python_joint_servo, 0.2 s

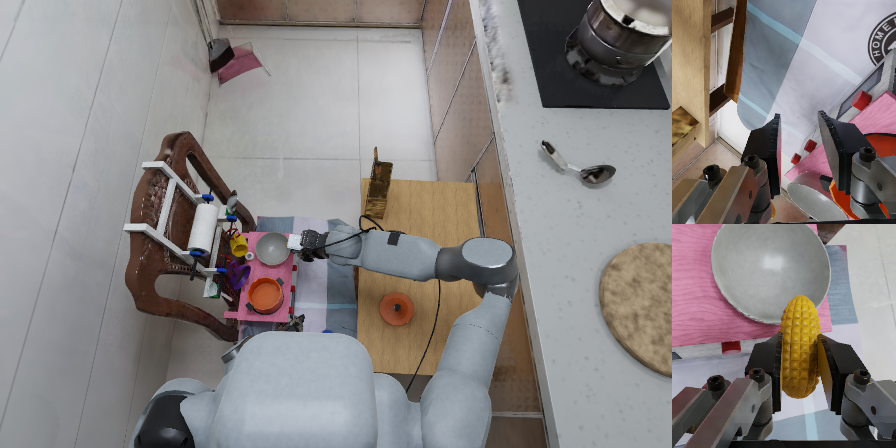R joints 13 66 -80 88 53 -30 -4, 498 107 189, 31 47 -83, 95 -12 29, 23. L joints 98 -60 -5 -132 103 -13 47, 273 78 189, 59 -28 -76, -37 74 -56, 23. Camera 28 -34 1420, 41 2 -91, 5 -100 1
right.servo_j([0.221, 1.147, -1.397, 1.543, 0.924, -0.522, -0.063])
right.gripper.move(0.023)
left.servo_j([1.702, -1.051, -0.086, -2.306, 1.794, -0.220, 0.814])
left.gripper.move(0.023)

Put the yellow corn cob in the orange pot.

right.servo_j([0.219, 1.158, -1.384, 1.584, 0.961, -0.552, -0.062])
right.gripper.move(0.000)
left.servo_j([1.736, -1.066, -0.088, -2.249, 1.765, -0.181, 0.710])
left.gripper.move(0.024)
